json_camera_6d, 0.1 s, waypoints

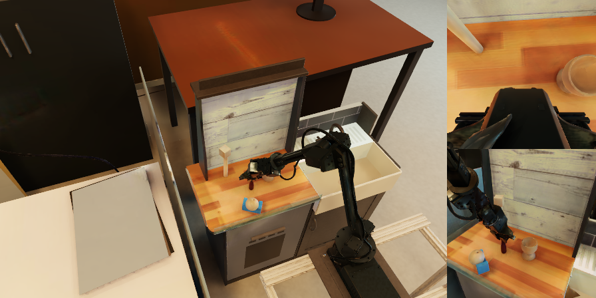R 95 94 1093, -12 27 96, 96 -20 18, 16. Camera 931, -1 -68 -73
{"arm": {"position": [0.095, 0.094, 1.093], "rotation": [-0.242, -0.941, 0.236, 0.963, -0.202, 0.179], "gripper": 0.016}}

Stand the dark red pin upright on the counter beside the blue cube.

{"arm": {"position": [0.095, 0.094, 1.093], "rotation": [-0.237, -0.942, 0.236, 0.964, -0.197, 0.180], "gripper": 0.012}}
